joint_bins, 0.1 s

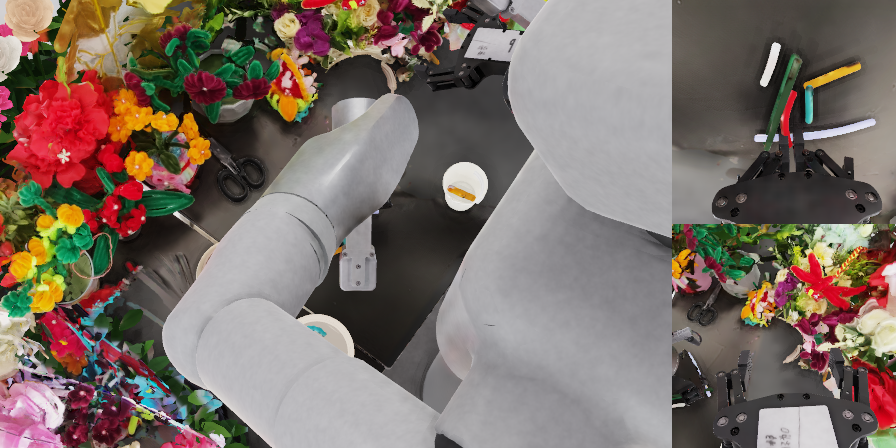R joints -57 13 1 -129 7 15 0, 268 -226 229, 82 11 -56, 15 -99 3, 70. L joints -49 -6 112 -57 80 -49 -34, 266 -61 22, -1 0 -100, 80 60 0, 4. Camera 63 261 1249, 17 -23 -96, -81 -59 0

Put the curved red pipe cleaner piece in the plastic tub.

128 128 128 128 128 128 128 255 128 128 128 128 128 128 128 7
